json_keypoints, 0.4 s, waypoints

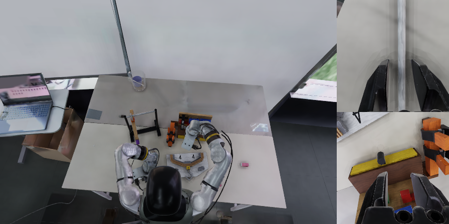R 347 -111 157, 19 9 -98, 33 93 15, 25. L 156 136 14, -16 31 -94, 89 45 0, 23. Camera -90 -17 1136, 51 2 -86, 4 -100 0
{"right": {"points": [323.7, -121.8, 274.7, 339.2, -132.6, 154.1, 354.1, -90.3, 160.8]}, "left": {"points": [175.4, 98.7, 126.1, 175.1, 146.0, 13.7, 136.4, 126.4, 13.9]}}

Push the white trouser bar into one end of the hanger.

{"right": {"points": [307.0, -86.7, 252.8, 299.1, -82.9, 131.1, 319.8, -44.3, 139.1]}, "left": {"points": [176.6, 103.4, 148.4, 176.4, 150.7, 36.0, 136.8, 130.7, 36.4]}}
